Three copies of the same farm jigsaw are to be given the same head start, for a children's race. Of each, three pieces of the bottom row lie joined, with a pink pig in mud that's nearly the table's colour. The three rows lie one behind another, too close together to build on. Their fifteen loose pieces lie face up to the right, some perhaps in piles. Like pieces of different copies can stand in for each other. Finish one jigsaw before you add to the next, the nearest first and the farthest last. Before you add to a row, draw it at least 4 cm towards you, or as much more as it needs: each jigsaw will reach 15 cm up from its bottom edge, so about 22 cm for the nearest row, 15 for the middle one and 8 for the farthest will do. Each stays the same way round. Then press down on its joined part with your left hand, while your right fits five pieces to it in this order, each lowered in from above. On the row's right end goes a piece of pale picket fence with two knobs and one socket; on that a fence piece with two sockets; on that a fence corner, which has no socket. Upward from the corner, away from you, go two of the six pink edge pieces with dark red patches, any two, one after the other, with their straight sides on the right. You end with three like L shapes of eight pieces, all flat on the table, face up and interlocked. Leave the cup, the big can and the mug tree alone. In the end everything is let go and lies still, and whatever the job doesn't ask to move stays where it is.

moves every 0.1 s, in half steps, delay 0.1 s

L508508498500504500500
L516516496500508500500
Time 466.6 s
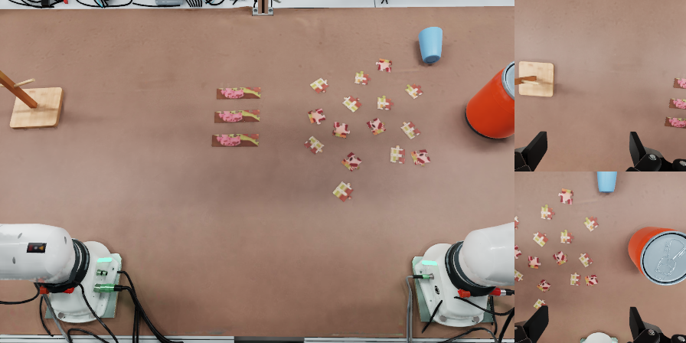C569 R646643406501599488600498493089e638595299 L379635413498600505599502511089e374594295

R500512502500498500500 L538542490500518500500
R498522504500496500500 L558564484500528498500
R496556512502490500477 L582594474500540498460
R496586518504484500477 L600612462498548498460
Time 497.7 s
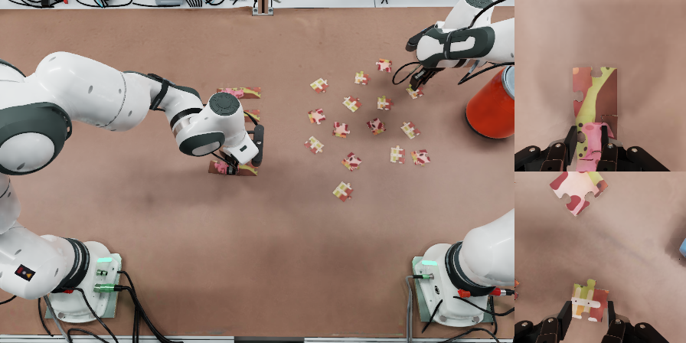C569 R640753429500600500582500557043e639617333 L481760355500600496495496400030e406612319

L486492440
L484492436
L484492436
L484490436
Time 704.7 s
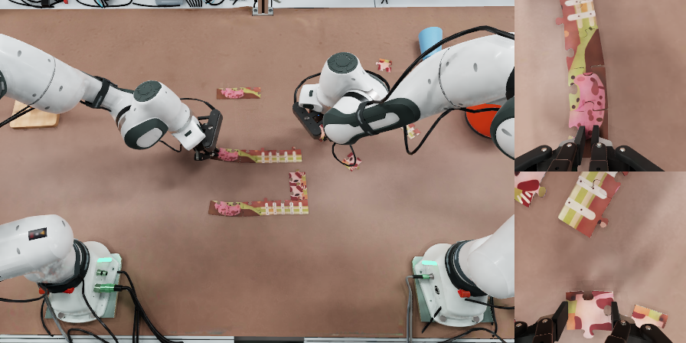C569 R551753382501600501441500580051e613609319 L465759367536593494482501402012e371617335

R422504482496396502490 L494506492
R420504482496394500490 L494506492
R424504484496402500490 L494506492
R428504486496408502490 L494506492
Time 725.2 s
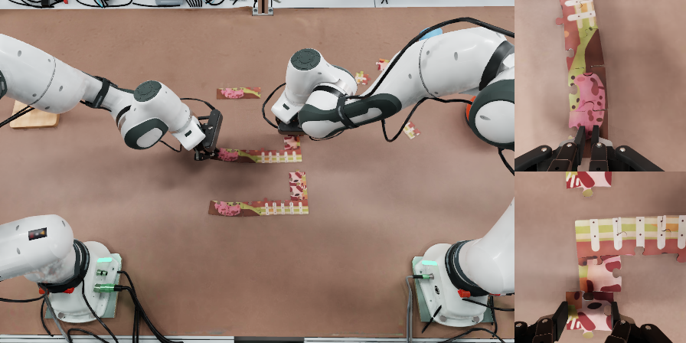C569 R531754385501600499400501501051e610619330 L465759367536593494482501402012e371617335

R492524520500494502490 L494506492
R492522520502494502490 L494506492
R492520522502494502490 L494506492
R492520520502494502490 L494506492
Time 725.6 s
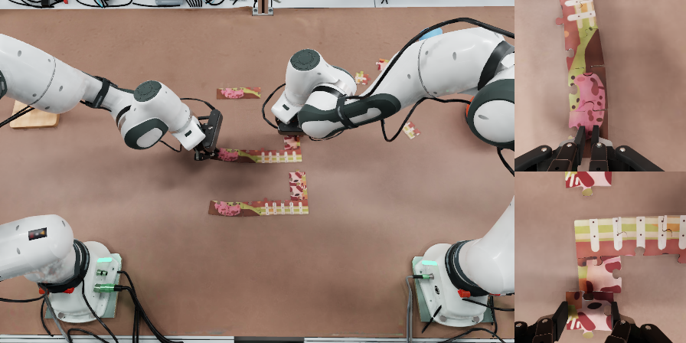C569 R531754386501600499400501501051e610620330 L465759367536593494482501402012e371617335

R492520518 L494506492
R494518514 L494506492
R496510510 L494506492
R498504504 L494506492
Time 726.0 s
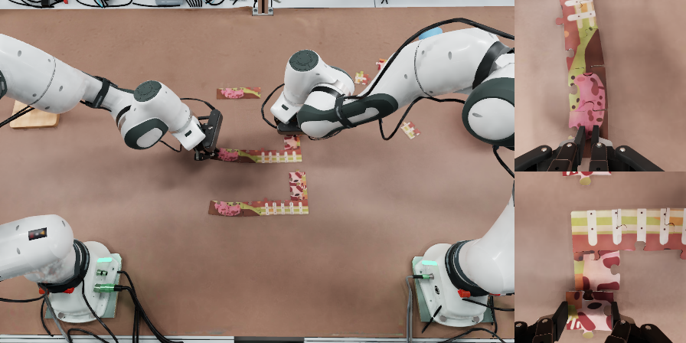C569 R530757388501600500400501499051e610622332 L465759367536593494482501402012e371617335

R500496500 L494506492
R502494498 L494506492
R502492496 L494506492
R502494496 L494506492
R504494496 L494506492
R504494496 L494506492
R504494496 L494506492
R504494496 L494506492
R504494496 L494506492
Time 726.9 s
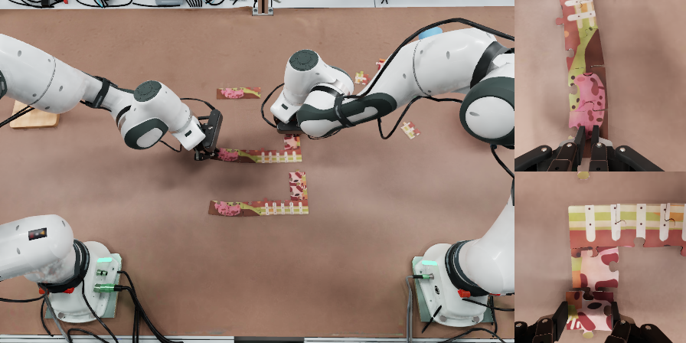C569 R530757389500600500400500498051e610623333 L465759367536593494482501402012e371617335

R504496494 L494506492
R504498494 L494506492
R506500494 L494506494
R506502494 L494506492
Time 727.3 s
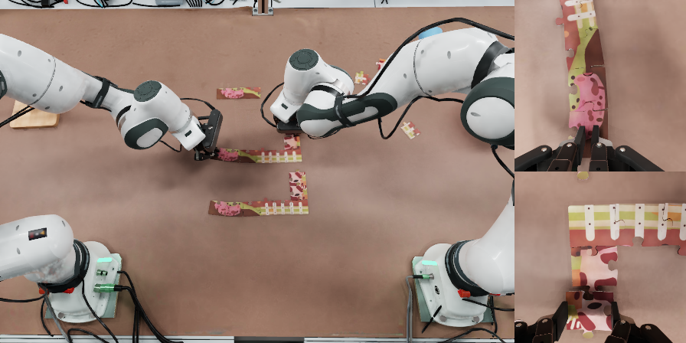C569 R529757389500600500400500498051e610623332 L465759367536593494482501402012e371617335

R504502496 L494506492
L494506492
L494506492
L494506492
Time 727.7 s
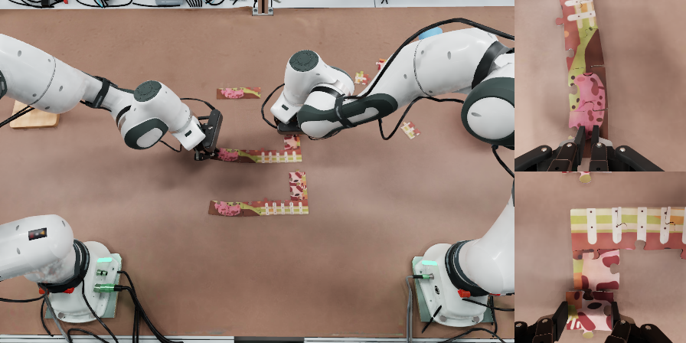C569 R530757388500600500400500498051e610623332 L465759367536593494481501402012e371617335

L494506492
R498504502 L494506492
R496508500 L494506492
R494510500 L494506492
R494514500 L494506492
R492514502 L494506492
R490516502 L494506492
R490516502 L494506492
R490516502 L494506492
R490516502 L494506492
R490516502 L494506492
R490516502 L494506492
R490514504 L494506492
R490512506 L494506492
R488506508 L494506492
R490502510 L494506492
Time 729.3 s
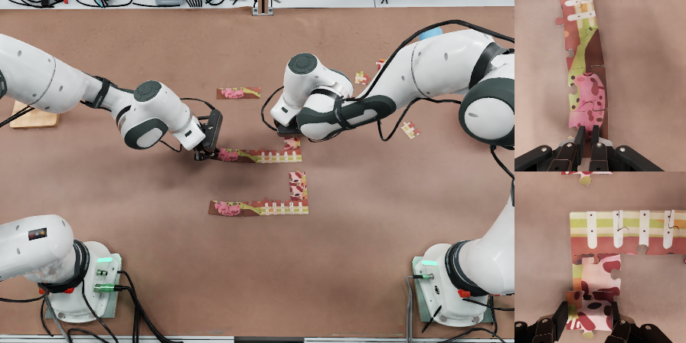C569 R530759387501600500400501498051e609623333 L465759367536593494481501402012e371617335

R492500508 L494506492
R496498506 L494506492
L494506492
L494506492
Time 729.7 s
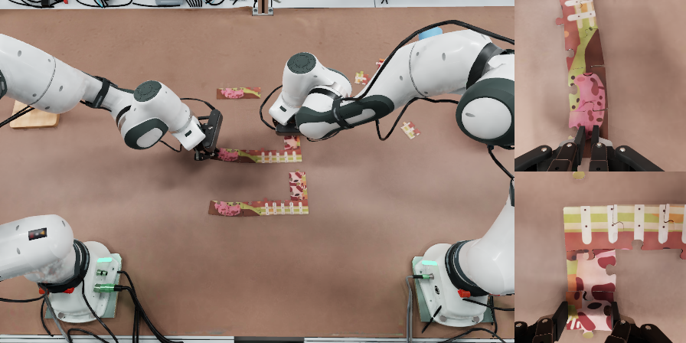C569 R529759388500600500400500498051e609624333 L465759367536593494481501402012e371617335

L494506492
L494506492
R502502498498500500514 L494506492
R502506498498500500505 L494506492
R502506498498500500505 L494506492
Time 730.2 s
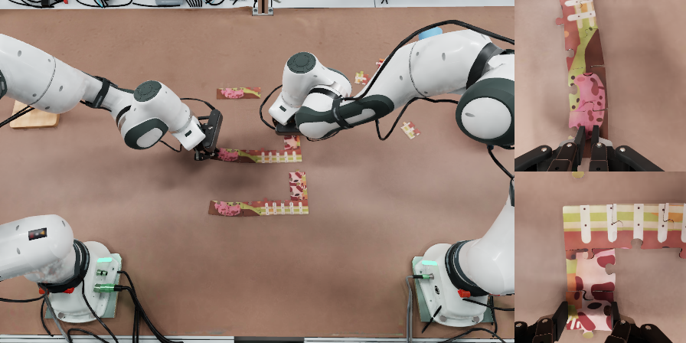C569 R529759388500600500400500498056e609624333 L465759367536593494481501402012e371617335

R500504500 L494506492
L494506492
R498500500 L494506492
R496500500 L494506492
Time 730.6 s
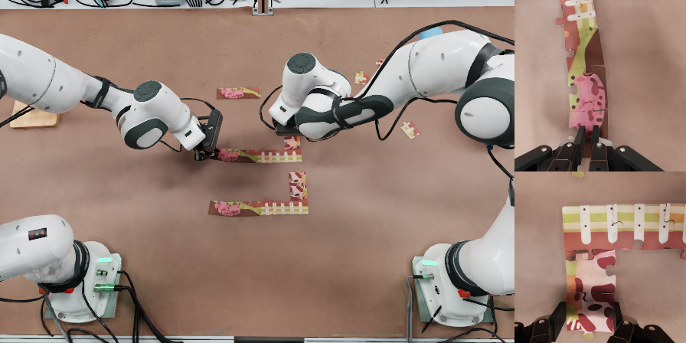C569 R529760388500600500400500499056e608625333 L465759367536593494481501402012e371617335

R496500500 L494506492
R494500500 L494506492
R494500498 L494506492
R494500498 L494506492
R494500498 L494506492
R496500498 L494506492
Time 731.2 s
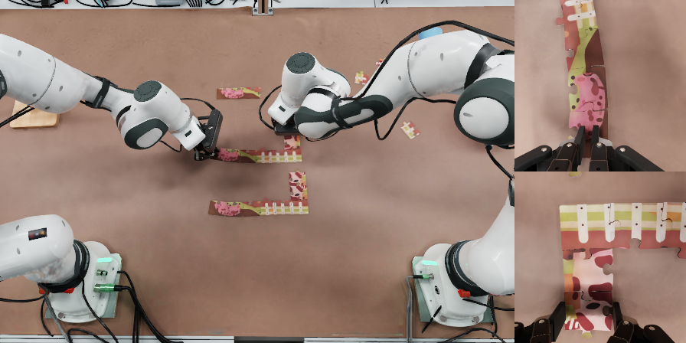C569 R528760388500600500400500498056e608625334 L465759367536593494481501402012e371617335

L494506492
L494506492
L494506492
L494506492
L494506492
L494506492
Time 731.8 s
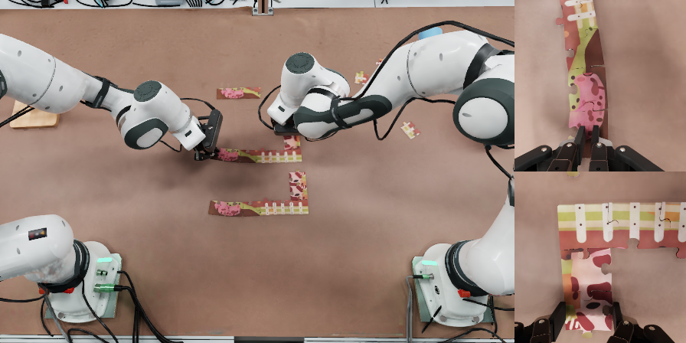C569 R527760388500600500400500498056e608625334 L465759367536593494481501402012e371617335

L494506492
L494506492
L494506492
L494506492
L494506492
L494506492
R498490498500500500510 L494488492
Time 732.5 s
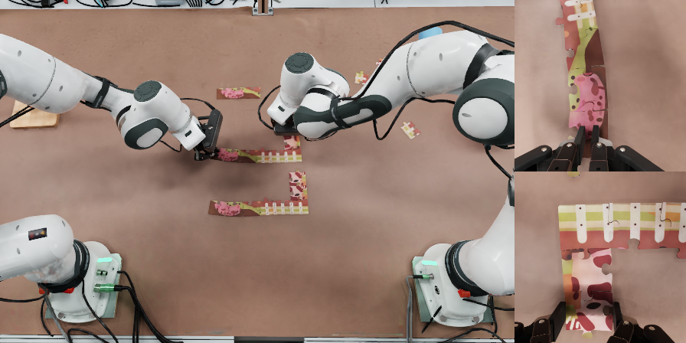C569 R528760388500600500400500498056e608626334 L465759367536593494481501402012e371617335

R498482498500500500510 L494470492
R504468502500506500509 L494440492
R512456508500514500500 L494414494
R530452518500534500500 L488406500500496500518
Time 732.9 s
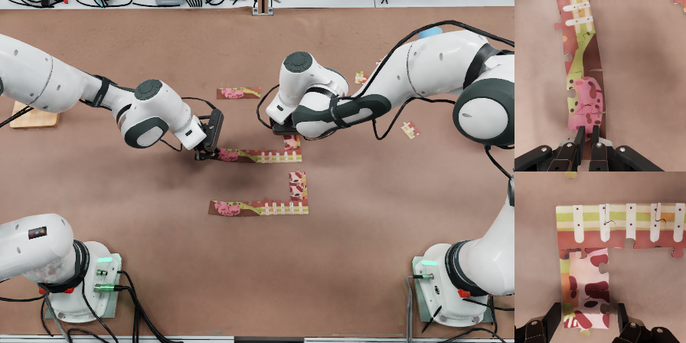C569 R527759389500600500400500499066e608625333 L466756366536593493481500402012e369616334

R546450526500552500500 L478410502500496502518
R566460538500574500500 L476438514502496508518
R580472546500590500500 L478464522502494512505
R588482548500600500500 L490482552504492518500
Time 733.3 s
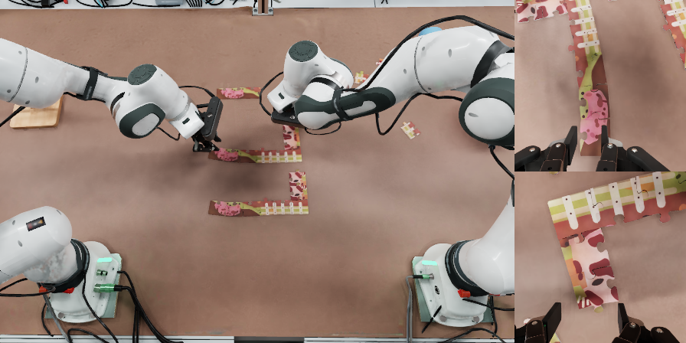C569 R531754394501600500404501527066e610623332 L467746368538592492481500402030e363614331

R592488548498604502500 L506486580504490520500
R590488548500606502500 L520484616504486526500
R588486548500608502500 L534482636502484526500
R584484550502608502500 L546480646500482526500
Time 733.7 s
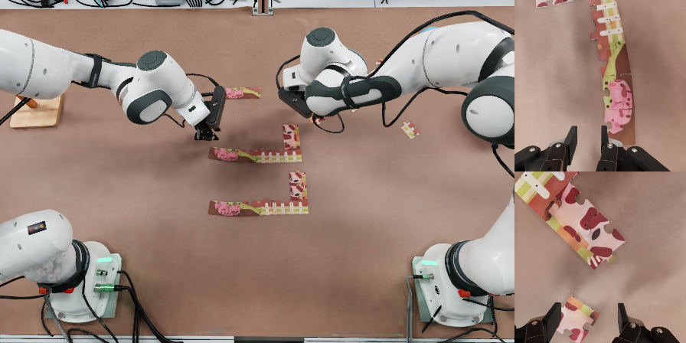C569 R543754403502600499431502572066e612622332 L467746380529596495483500401030e368615332

R580484552502608504500 L552482648498482524500
R578484554504608504500 L554488648498482522500
R578484556504608504500 L554494650496482520500
R576486558504608504500 L554496652496482520500
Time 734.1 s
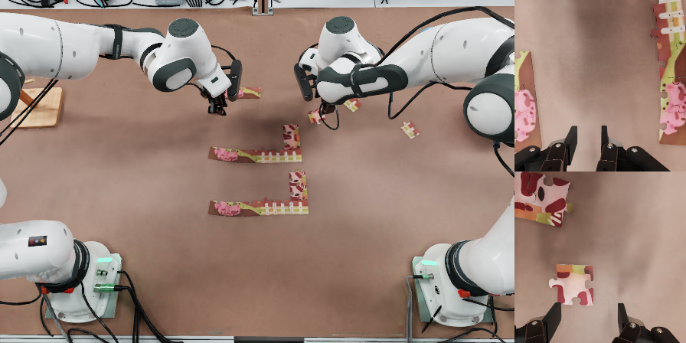C569 R556754411502600499480502598066e614621333 L472744401515599497490499401030e381622338

R574486558504608502500 L554496656498482520500
R574486560504608502500 L552494642498482518500
R572486560504608502500 L548492628498484514500
R570488560502606502500 L540488596500486508500
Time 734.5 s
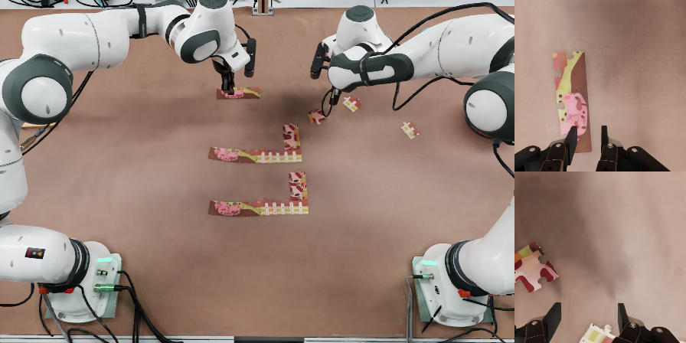C569 R568753420501600499536500593066e615621333 L477746421503600496496496400030e394637345

R570492562502608502500 L530484572500490504500
R572496562502608502500 L520480548500494500500
R572498564502608502500 L512474530
R572500566500608502500 L506476522
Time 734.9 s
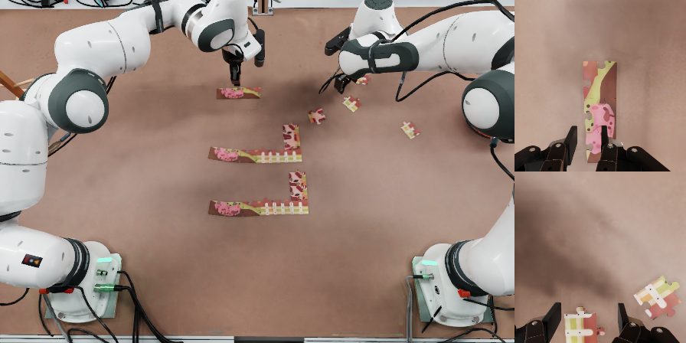C569 R579752428501600500580499560066e616622334 L481748430499600495500495400030e403649347

R572500566500606502500 L504478514
R566500564502598502500 L504494512
R560500560502592502500 L504510510
R546502548502572502500 L506522510
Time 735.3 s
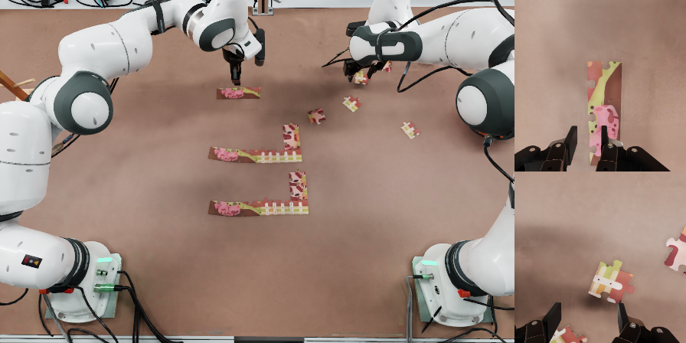C569 R590752436501600499599499511066e616625337 L481750431498600495501495400030e404652348

R534504538502556502500 L510528512
R520510526502534502500 L512518514504500494500
R510516518500520502500 L514506516504500494500
R506520512500510500500 L512488516504498494500
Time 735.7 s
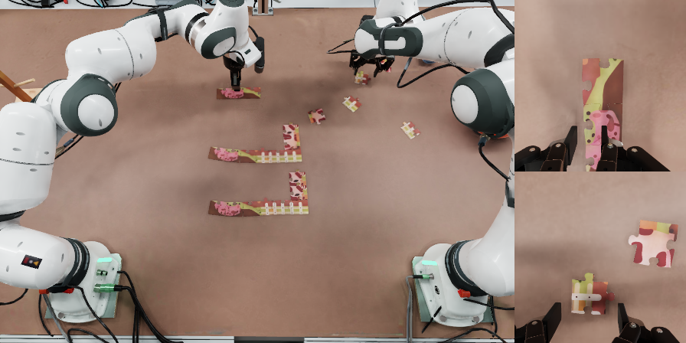C569 R595753441500600499599499484066e616628339 L481758430498600494501494400030e405656348

R504520510502506500500 L512476518504498496500
R506516510 L512470518504498496500
R508510512 L512468516504500496500
R508502514 L510470514504500496500
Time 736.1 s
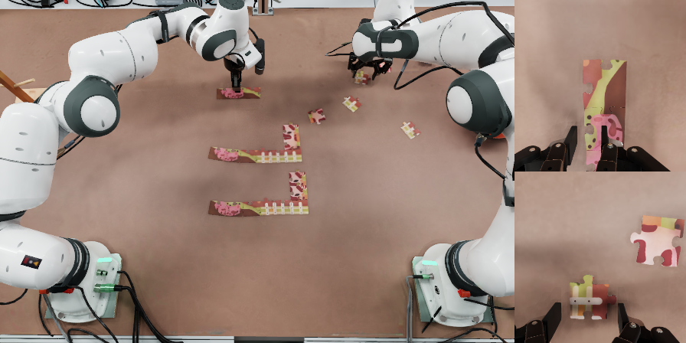C569 R594757440501600498598499483066e616630340 L481759431498600494501494400030e405657349

R508498516504504502500 L508472512
R508496516504504502500 L506474510
R508496516504504502500 L504480506
R510498514504504502500 L504484500
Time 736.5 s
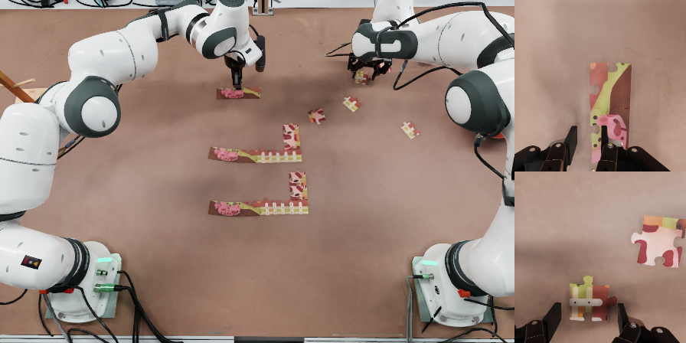C569 R594757440501600498598499482066e616631340 L482757433499600496501496400030e406657348

R508498512 L502490496
R504500508 L500494496
L498498494
L496500494
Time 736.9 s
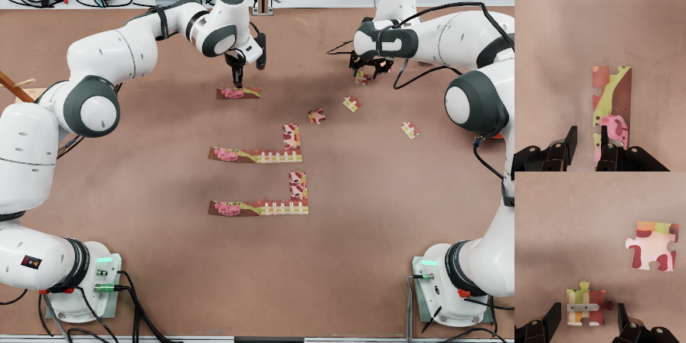C569 R596757442500600499598499480066e615631341 L483755433500600497501497400030e406657348

L496502494
L496502494
L496502494
L496502494
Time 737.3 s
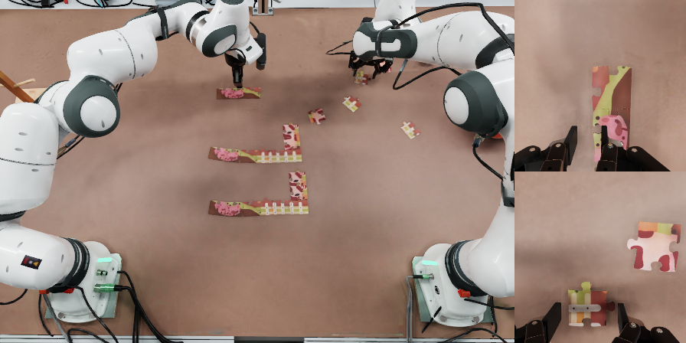C569 R595757442500600500598500480066e615631341 L483755433500600497501497400030e406656348

L496500496
L496498498
hold
hold
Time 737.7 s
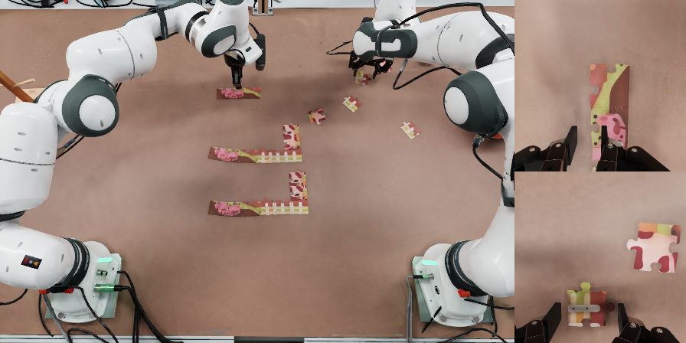C569 R595757442500600500598500481066e615631341 L482756432499600496501496400030e405656348

hold
hold
L504502500
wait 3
R502502498 L502510498
R502504498 L502518494
R502506498 L500524492
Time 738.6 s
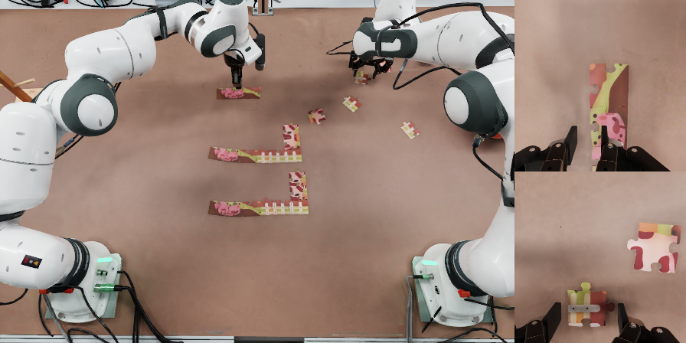C569 R595757442500600500598500481066e615631341 L482755432500600496500496400030e405655348

R502506498 L500522494
R502510498 L496520494
R502512498 L496518494
R502510498 L496514496
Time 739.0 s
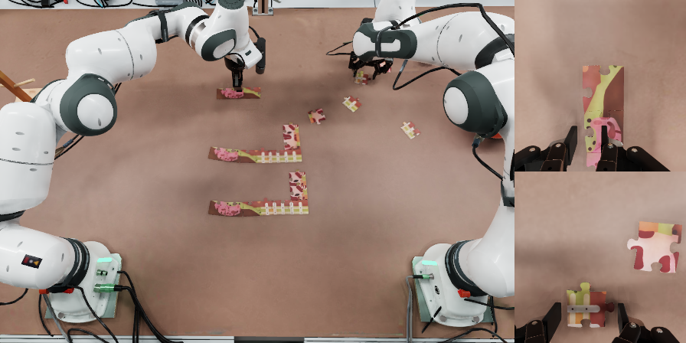C569 R595758442500600500598500481066e615631341 L482758430500600496499496400030e404655349

R502510498 L496512496
R502508498 L496510496
R502506498 L496508498
R502506500 L496506498
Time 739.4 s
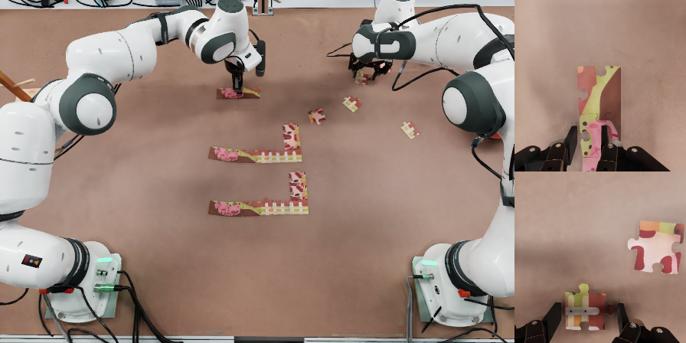C569 R595759442500600500598499481066e615632341 L483760429501600495499495400030e404655349

R502504500 L494504500
L494504502
L494502502
L494502502
L494502502
L494502502
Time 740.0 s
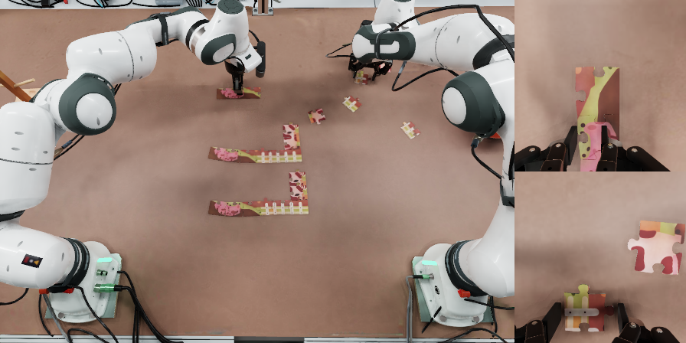C569 R596760442500600500598499481066e615632341 L483760429501600495499495400030e404655349

L494502502
L494502502
L494502502
L494502502
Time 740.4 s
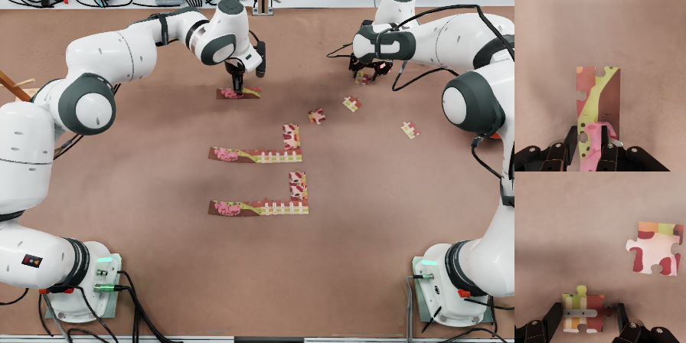C569 R596760442500600500598499481066e615632341 L483760429501600496501496400030e404655349

R496500498 L494502502
R496500498 L496502502
L498502502
hold
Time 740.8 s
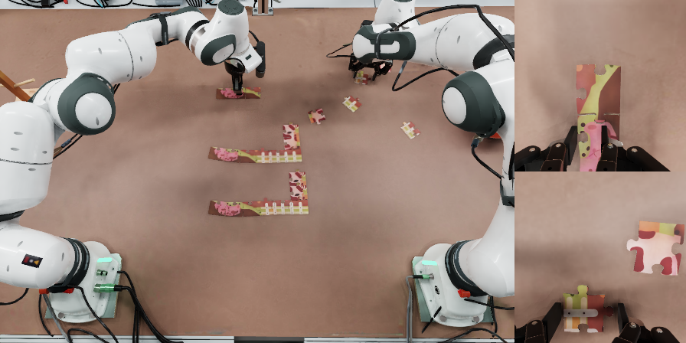C569 R596760442500600500598500481066e615632341 L482760429500600496501496400030e404655349

hold
hold
hold
R502500498500502500477
R502500498500502500477
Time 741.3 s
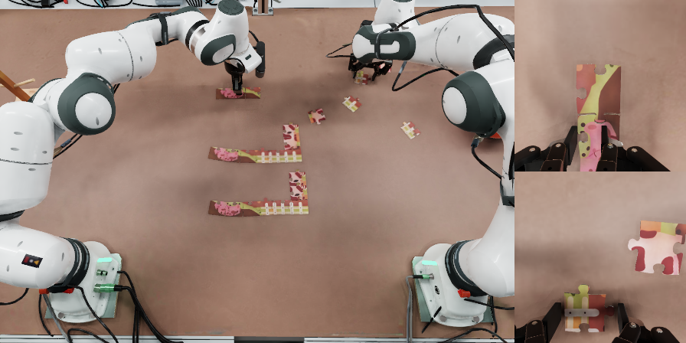C569 R596760442500600500598500481065e615632341 L482760429500600496501496400030e404655349

R500500498500502500478
R500500498500500500489
R500500498500500500489
R500500498500500500489
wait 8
R500496498 L500500500
R500494498 L500496500
R500488498 L500496496
R500482498 L500494492
R500474498 L498494486
R500468498 L498494482
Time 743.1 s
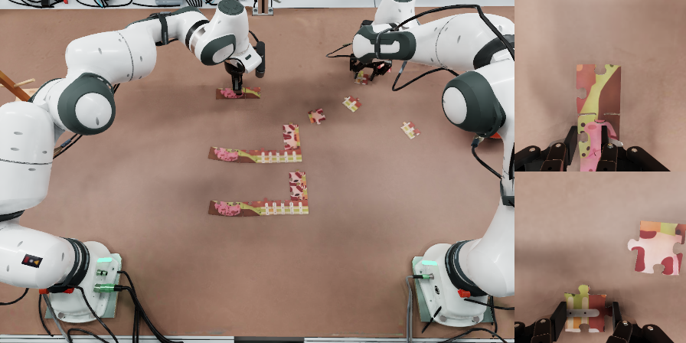C569 R595760442500600500598500481054e615632341 L482760429500600496501496400030e404655349

R502464496 L498492474
R502464494 L496492466
R504468492 L496492456
R504472492 L494492450
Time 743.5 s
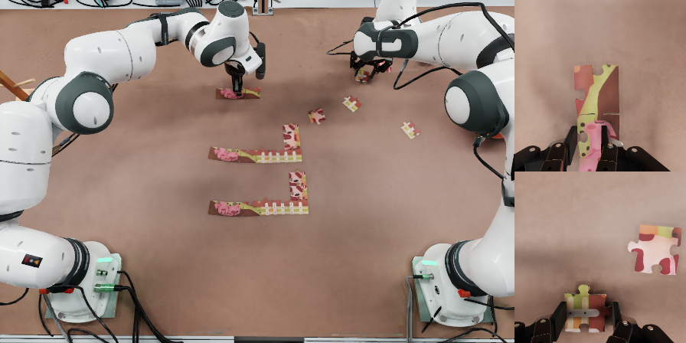C569 R595757443499600501598501481054e615631340 L482760428499600497500497400030e403653348

R504478492 L492490444
R504484492 L490490440
R504486492 L490490440
R504488492 L492490442
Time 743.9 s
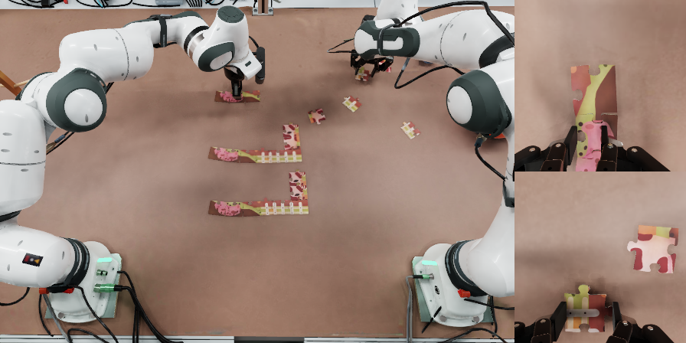C569 R595755443499600501598501481054e616630340 L482760423499600498500498400030e401649348

R504488494 L494490452
R504490498 L496490456
R504494500 L498490458
R506498500 L500490462
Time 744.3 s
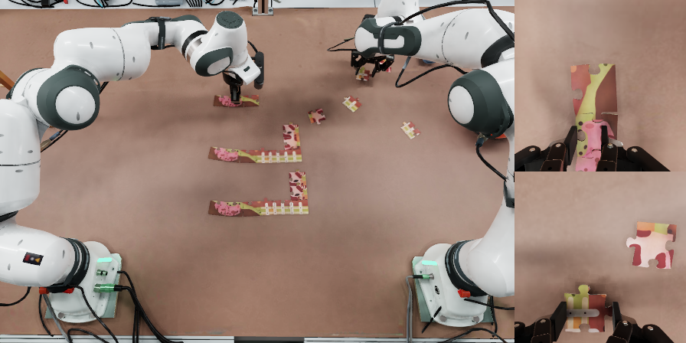C569 R595754442499600500598501481054e616629339 L480760419499600498500498400030e400645347

R506502500 L500490462
R506502500 L500490462
R504502502 L500492462
L500492464
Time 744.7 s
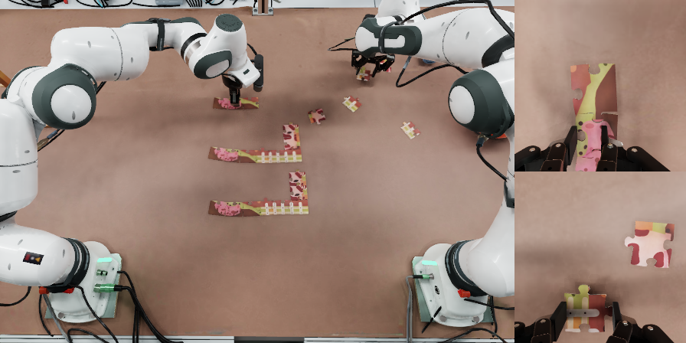C569 R595754442499600499598500481054e616629339 L480760417499600498500498400030e399643347

L502492466
L502492470
L502492472
L502492476
